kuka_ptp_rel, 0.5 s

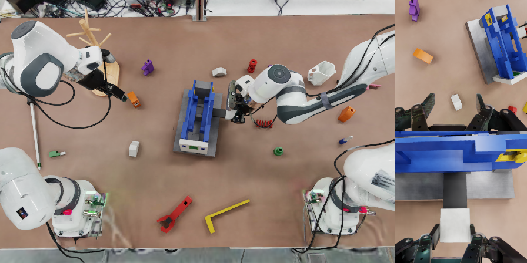R joints -34 44 71 -139 -70 149 9, 342 -142 79, 3 27 -96, 99 -14 0, 48. L joints -52 -36 28 -156 -4 133 4, 333 316 271, 0 -35 -94, -47 -83 31, 70. Camera -86 22 1039, 34 0 -94, -1 -100 0

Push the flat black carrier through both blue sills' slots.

R: PTP_REL {A1 2.29, A2 0.72, A3 -0.67, A4 1.70, A5 0.08, A6 -0.66, A7 0.63}
R: GRIP(8.5)
L: GRIP(69.5)
